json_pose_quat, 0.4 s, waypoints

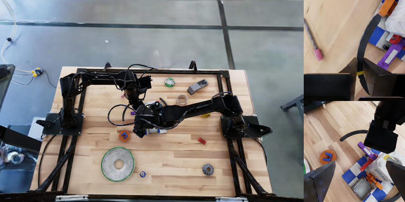R -9 50 173, 39 48 -79, 81 -58 5, 79. L 122 115 77, 1 1 -100, -83 -56 -1, 9. Camera -314 6 1024, 42 0 -91, 1 -100 1
{"right": {"position": [-0.009, 0.050, 0.173], "rotation": [0.128, -0.837, -0.437, -0.302], "gripper": 0.079}, "left": {"position": [0.122, 0.115, 0.077], "rotation": [0.006, -0.882, 0.471, -0.001], "gripper": 0.009}}

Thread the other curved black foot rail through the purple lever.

{"right": {"rotation": [0.129, -0.837, -0.438, -0.302], "gripper": 0.080}, "left": {"position": [0.149, 0.071, 0.081], "rotation": [0.004, -0.836, 0.549, -0.004], "gripper": 0.000}}
